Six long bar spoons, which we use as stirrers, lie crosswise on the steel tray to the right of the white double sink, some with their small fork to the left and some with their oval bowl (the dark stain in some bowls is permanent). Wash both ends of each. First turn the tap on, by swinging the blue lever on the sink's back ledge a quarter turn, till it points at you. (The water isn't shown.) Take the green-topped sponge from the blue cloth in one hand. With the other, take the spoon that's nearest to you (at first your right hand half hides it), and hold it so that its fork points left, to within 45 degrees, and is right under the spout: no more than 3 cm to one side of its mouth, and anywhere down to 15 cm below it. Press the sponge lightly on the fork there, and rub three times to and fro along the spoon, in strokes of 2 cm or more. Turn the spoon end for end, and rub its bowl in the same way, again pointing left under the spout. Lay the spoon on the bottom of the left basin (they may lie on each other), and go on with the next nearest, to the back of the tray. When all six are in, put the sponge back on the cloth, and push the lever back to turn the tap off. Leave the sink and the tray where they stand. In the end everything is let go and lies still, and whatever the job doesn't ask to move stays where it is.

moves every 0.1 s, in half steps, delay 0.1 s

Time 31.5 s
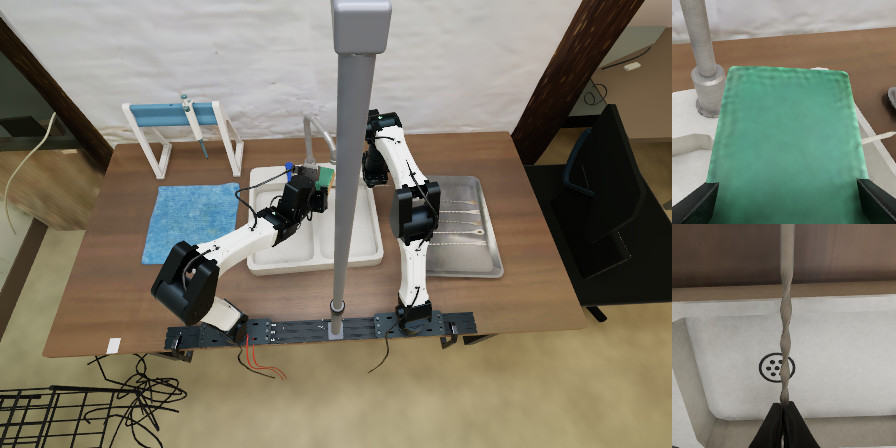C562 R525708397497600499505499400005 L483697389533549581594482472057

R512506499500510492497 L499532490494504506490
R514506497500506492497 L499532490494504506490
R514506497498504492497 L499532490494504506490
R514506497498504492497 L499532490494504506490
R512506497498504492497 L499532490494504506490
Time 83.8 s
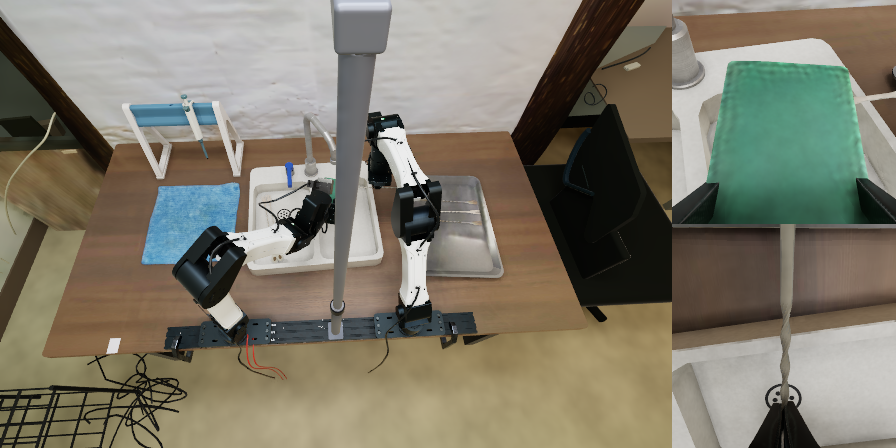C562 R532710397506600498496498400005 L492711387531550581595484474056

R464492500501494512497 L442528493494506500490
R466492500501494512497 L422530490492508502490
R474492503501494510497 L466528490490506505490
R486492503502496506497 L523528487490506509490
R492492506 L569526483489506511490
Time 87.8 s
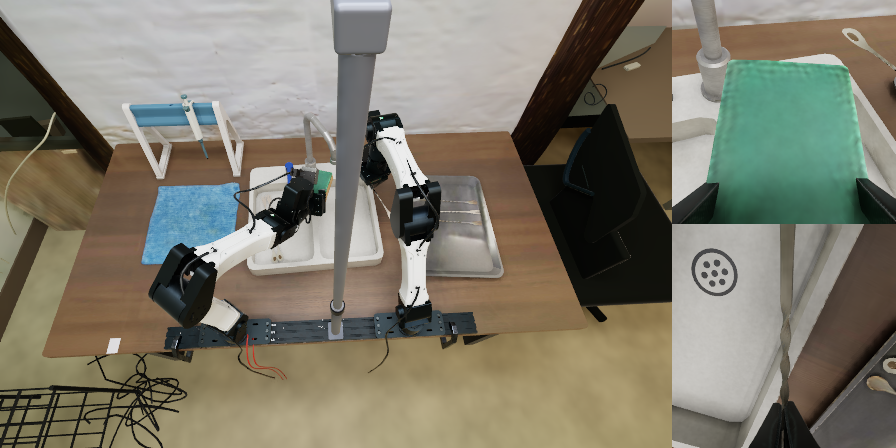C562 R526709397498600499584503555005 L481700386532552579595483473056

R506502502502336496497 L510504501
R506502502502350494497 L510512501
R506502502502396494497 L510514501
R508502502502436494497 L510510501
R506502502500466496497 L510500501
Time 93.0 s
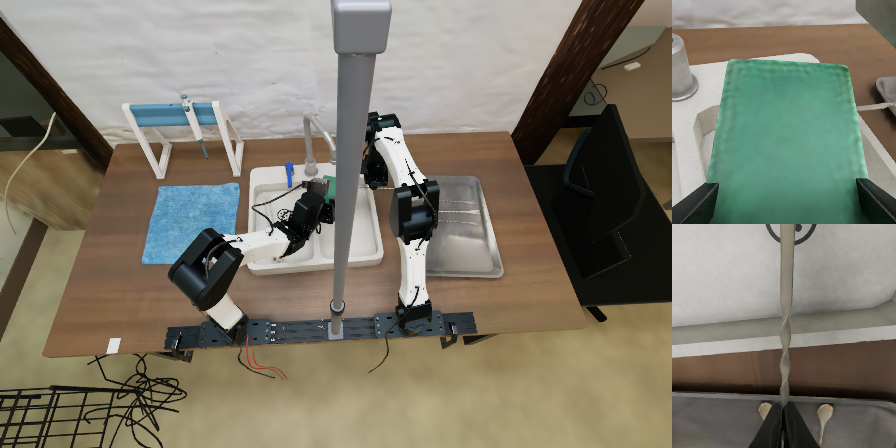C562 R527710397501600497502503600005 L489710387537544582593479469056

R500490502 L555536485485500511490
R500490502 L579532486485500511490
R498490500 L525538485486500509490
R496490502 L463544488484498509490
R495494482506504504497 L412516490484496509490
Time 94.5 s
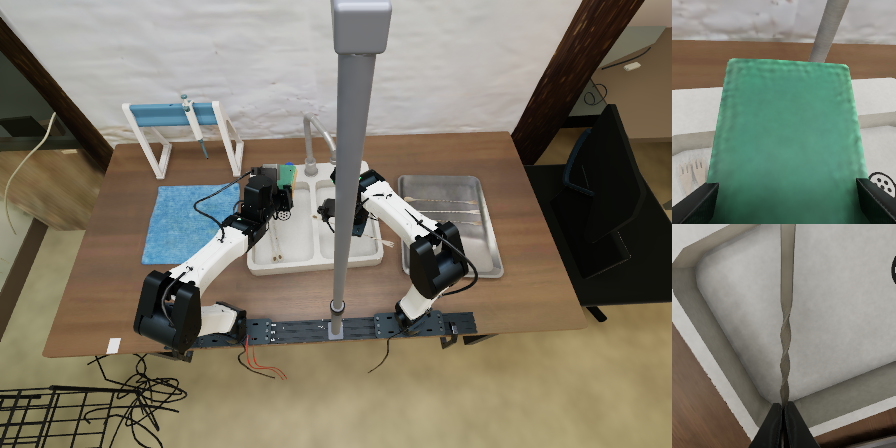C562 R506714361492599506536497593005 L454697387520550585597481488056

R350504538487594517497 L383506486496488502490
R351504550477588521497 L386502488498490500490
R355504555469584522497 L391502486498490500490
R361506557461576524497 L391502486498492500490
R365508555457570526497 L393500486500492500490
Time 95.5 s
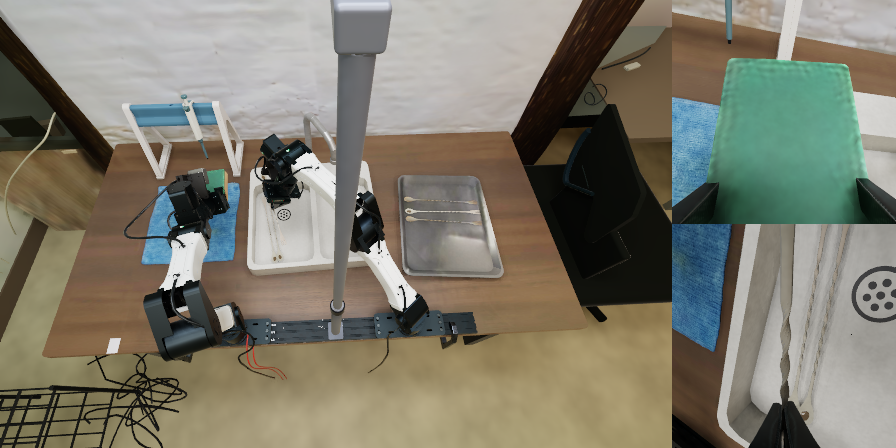C562 R448714381457590489584544532005 L406700384500552585597481512056

R498508500494510498497 L506486502502506500490
R500510504498506498497 L502488502
R500508508 L500488502
R498508508 L500488502
R499510510 L500488502
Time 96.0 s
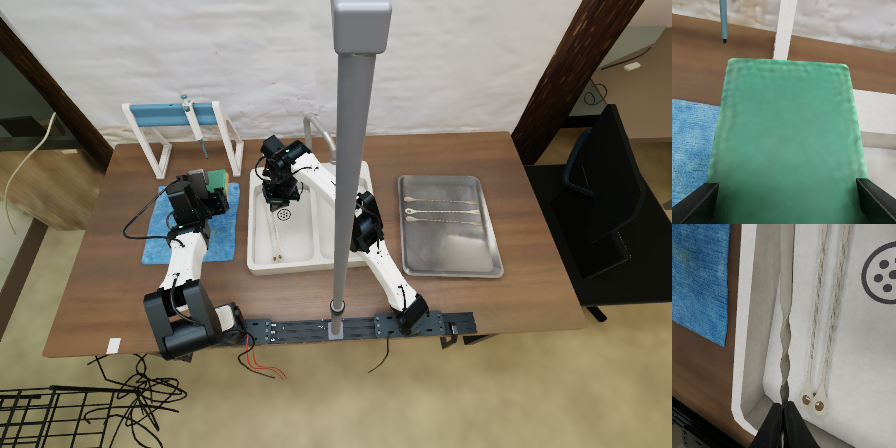C562 R448714379457589485585546526005 L407700384502552585598481510056

R499510510 L500488502
R499510512 L498488502
R499510510 L498488502
R499510510 L498488502
R499510510 L498488502
R499510510 L498488502
R499510510 L500488502
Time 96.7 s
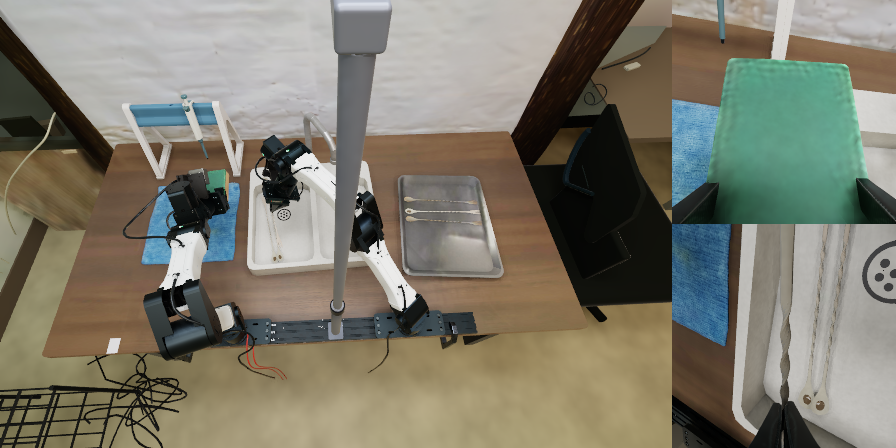C562 R448714379457589485585546526005 L407700384502552585598481509056

R499510512 L500492502
R499510510
R499510512
R499510512
R499510510
R499510512
R499510512
R499510510
R499510512
R499510510
R499530510506502492497
R499550512507502488497
R501588510509502478497
R503622514514504471497
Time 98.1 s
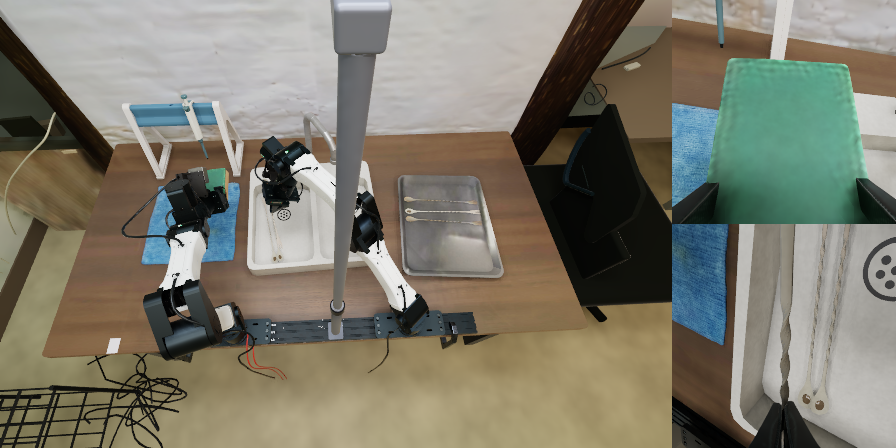C562 R448715378458589485586545526005 L407699385503552586598481509056

R505648518516504465497
R507658522516504461497
R509634528518504469497
R511606529517506475497
R511574529517506483497
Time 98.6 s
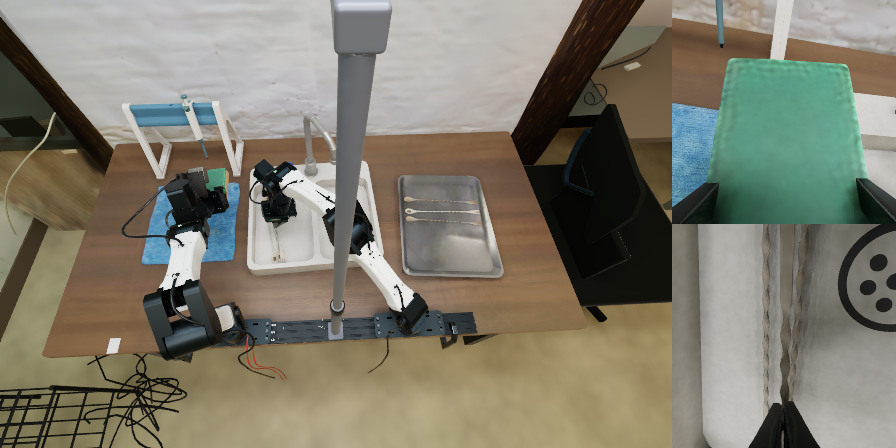C562 R447738377474596486591529529005 L407699385503552586598481509056

R509560528515506485497
R509554522513504487497
R509550518509504488497
R509540516509504490514
R511536513507504490512
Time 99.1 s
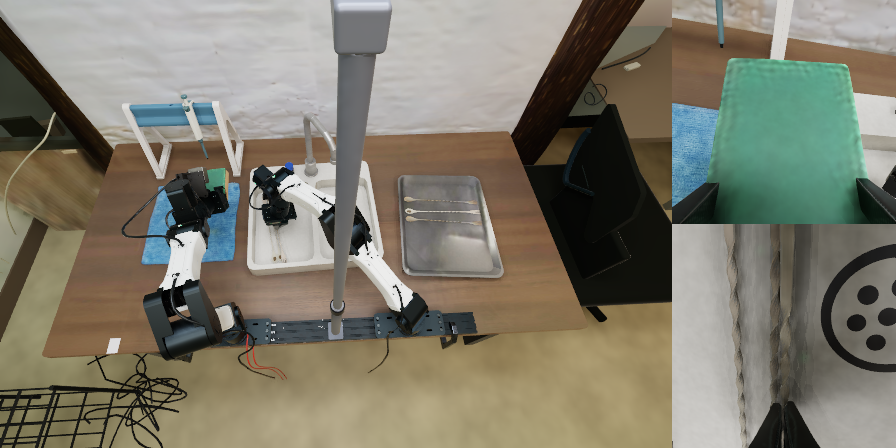C562 R447743379477597491592525529006 L407699385503552586598481509056

R511536513507504490509
R511536511507504490500
R513536511507504490500
R513536511507504490500
R514506507504502492500
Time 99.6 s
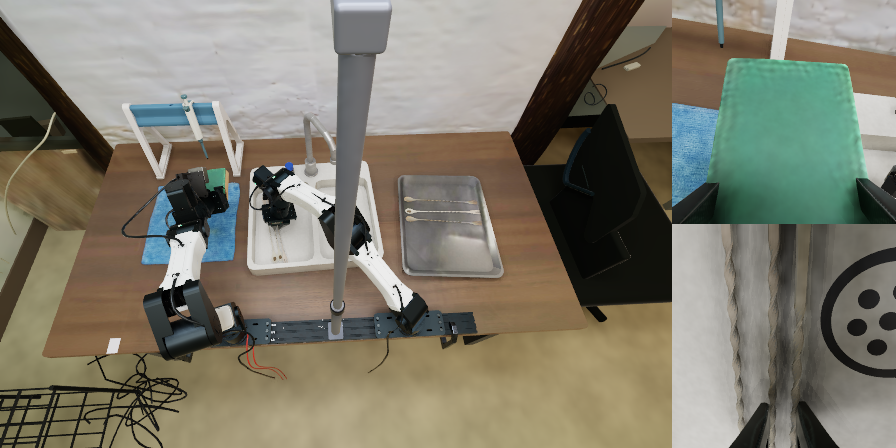C562 R447744379477597491592525529016 L407699385503552586598481509056

R516476501504502494500
R522424491504504496500
R529372481504506498500
R560352467510524499500
R588352456516540497500
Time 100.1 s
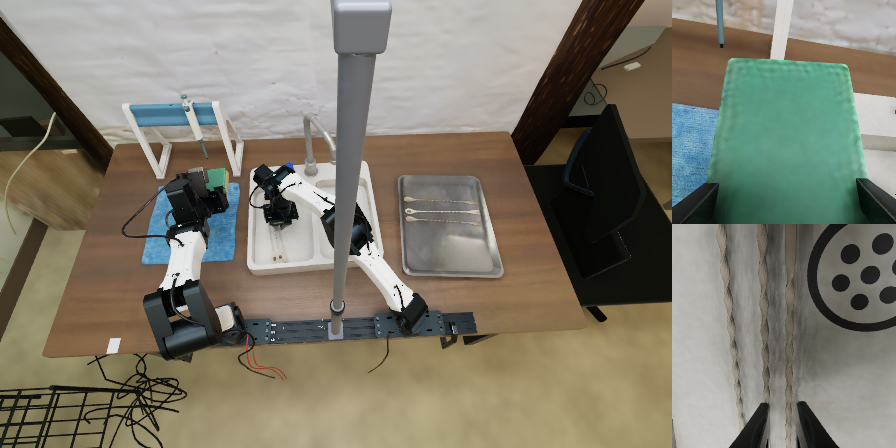C562 R450737376479597489593523527016 L407699385503552586598481509056

R629402447519560489500
R642450457521572483500
R651492478521580481500
R654506496521582481500
R661504516521580485506
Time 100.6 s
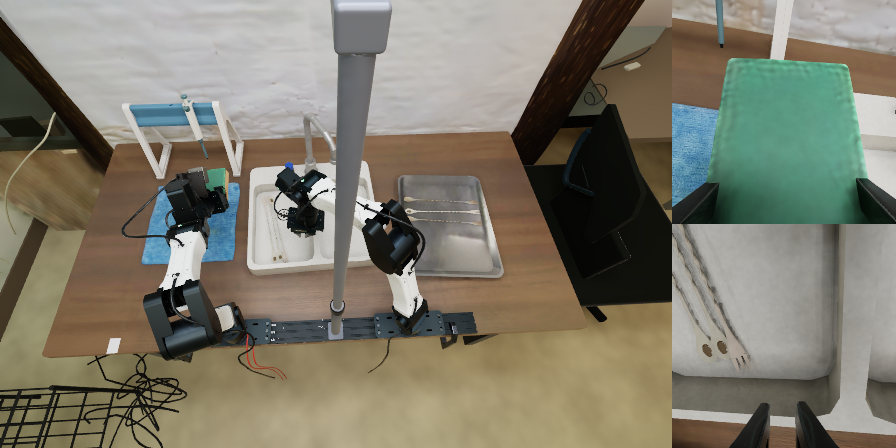C562 R476720359484599496599515496016 L407699385503552586598481509056

R669496533521578487506
R672496541519572489505
R674500539517564489500
R676506539513560489500 L526498499500504500490
R678508537509558488500 L552498501500508500490
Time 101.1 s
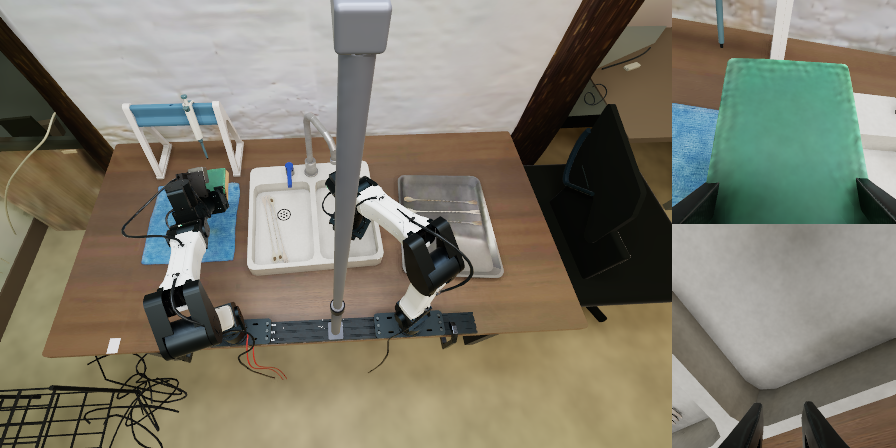C562 R508720361490599505587511452022 L407699385503552586598481509056

R676508543507560486500 L596496499500514500490
R676510543503560486500 L626498498500516500490
R674512547499562486506 L638504495498516500490
R674514549495562486506 L637512493496512500490
R671516555491564486505 L628514495496508500490
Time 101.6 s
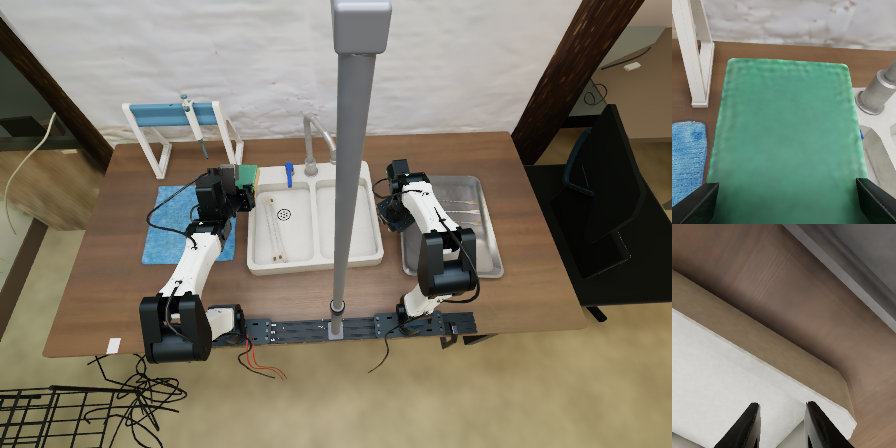C562 R542720369493599508557510419026 L432695386519550585598481490056

R669516559489566487500 L624512496496506500490
R669516555489568487500 L624508504496506500490
R668520551487570489500 L626502510498506500490
R652538540484562491500 L626500512502506500490
R639556529484552491500 L624502512502506500490
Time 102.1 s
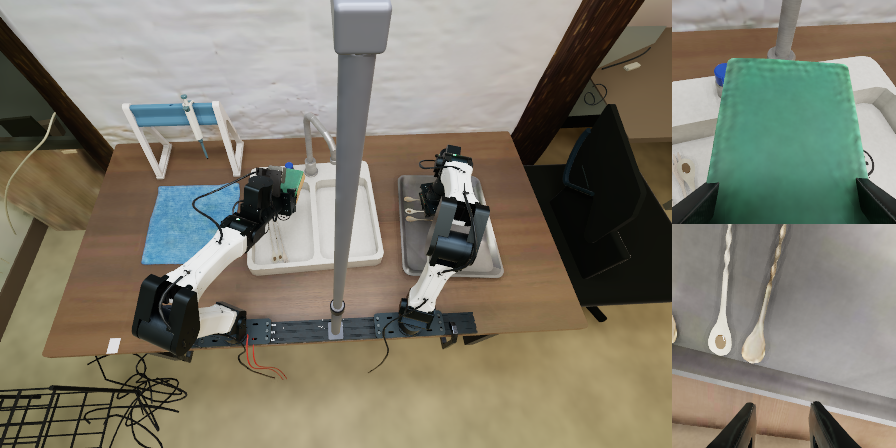C562 R573723384496600506517506402029 L464696384532552579595481474056

R609578516484536491500 L601520513
R590590509488524491500 L581534516504496500490
R562564503493514490500 L541530514504490500490
R546536502497508486500 L511516517504488498490
R534512502499504486500 L495498516506488496490
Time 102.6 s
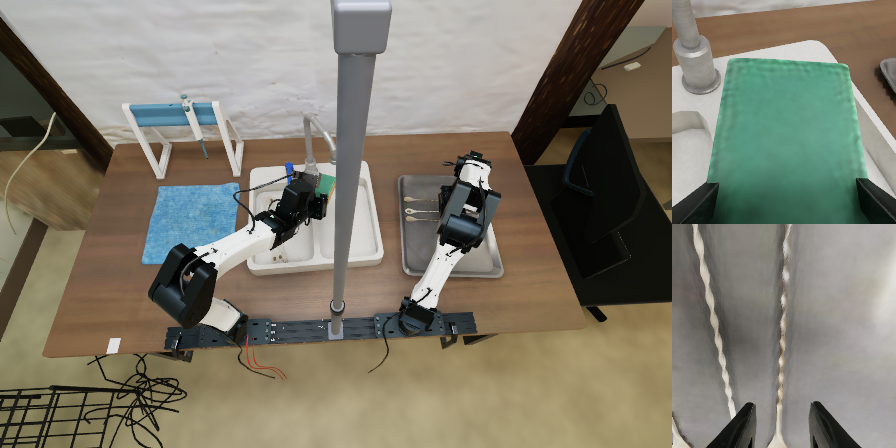C562 R588735387493600500498500400029 L483702384537554575593482467056

R530508500497504486500 L493494514506490498490
R528508495497504488500 L493500512504492498490
R528508495497504488500 L493502510504492500490
R526510493495504488500 L493502510504492500490
R526510493495504488500 L494504508502492500490
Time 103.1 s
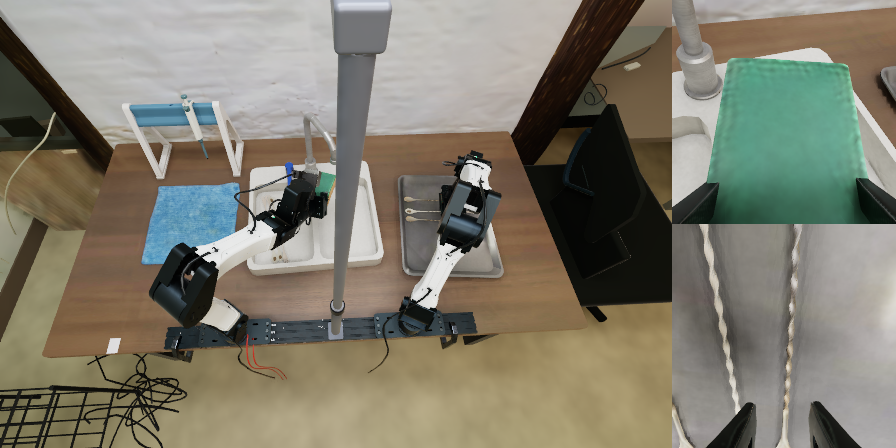C562 R589736388494600501498501400029 L484701385537552577593482468056

R526510493495504488500 L494504508502492500490
R526510493495504488500 L494506508502492500490
R526510493495504488500 L494504508502494500490
R524510495497504488500 L494506508502494500490
R520508495496504492500 L494506508502494500490
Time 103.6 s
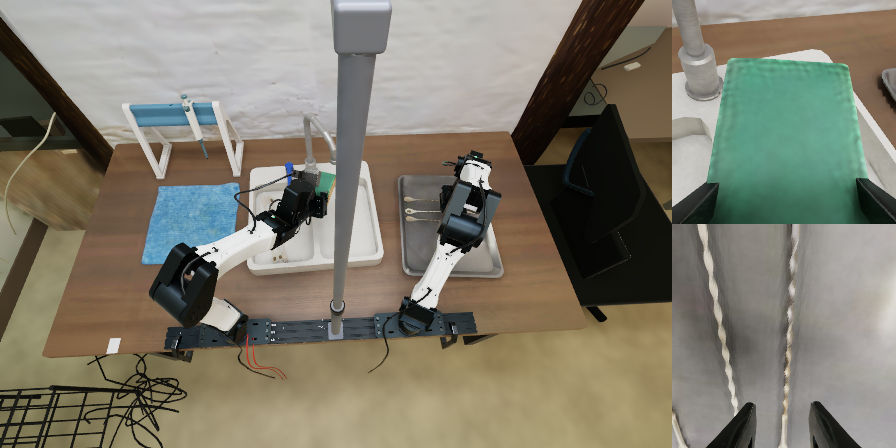C562 R590736388496600500497500400029 L484701385536552577593482468056

R514506497498502494500 L494506506502494500490
R510506495 L494506506502494500490
R508504496 L494506506502494500490
R506504494 L494506506502494500490
R504504494 L494506506502494500490
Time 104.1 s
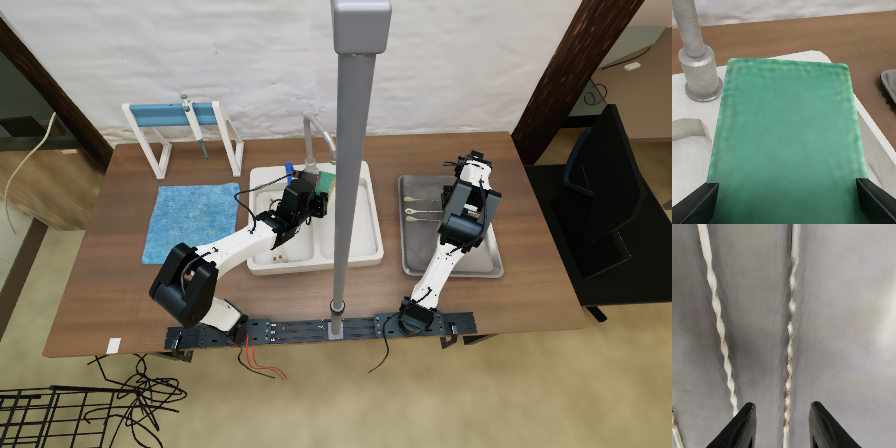C562 R592736388499600500497500400029 L484700385537552577593481468056

R504504494 L494508506502494502490
R504506494 L494508506500494502490
R504506494 L494512504
R504506494 L496512502
R504504494 L496512502
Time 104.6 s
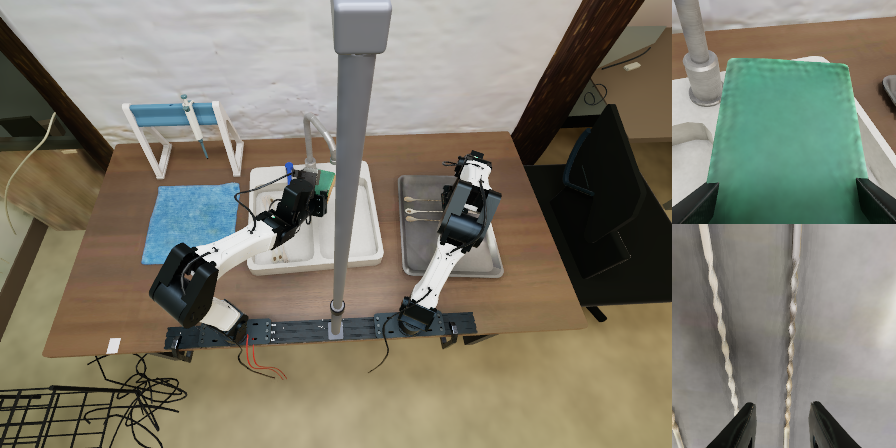C562 R592736388499600500497500400029 L483700386536550579593482469056

R504504494 L496514502
R504504494 L496512502
R502522496498504500500 L496512502
R502538496498506500500 L496512502
R500548496 L496514502
R498550492 L496512500
R500544492 L498512500
R500538494 L498510500
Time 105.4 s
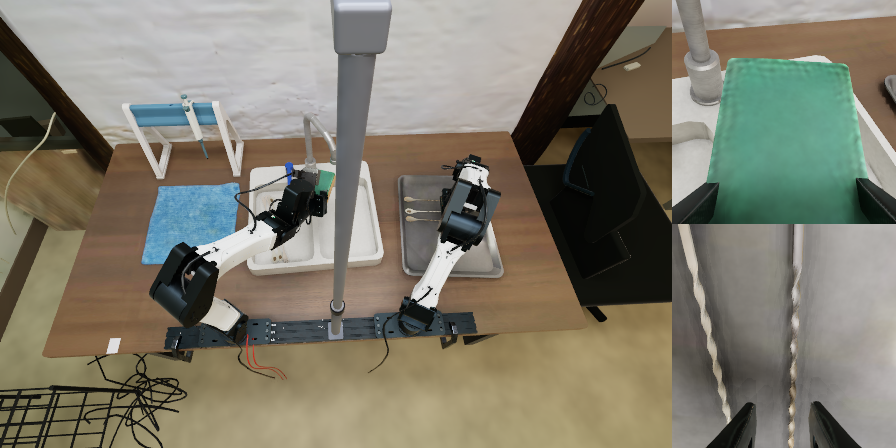C562 R592742388499600500495500400029 L483700386535551579594482470056

R500536494498500500494 L498510500
R500538494498500500494 L498510500
R498538492496500500494 L498510500
R499540490 L498510500
R499538490496500500493 L498510500
